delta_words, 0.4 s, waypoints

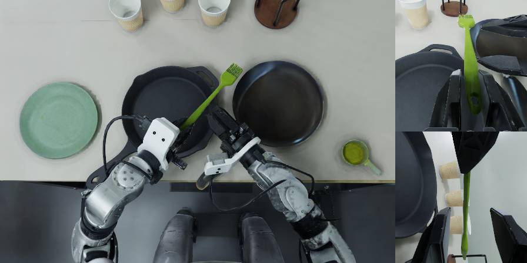R 6 743 192, -66 8 74, 11 -97 20, 37. L -42 735 169, 57 42 71, 79 -4 -62, 13. Camera 865, -3 98 20, 100 3 0

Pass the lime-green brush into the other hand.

R left 16 down 5 away 14 tipnear 1 tipright 1 close 1 L right 0 tipaway 0 close 13
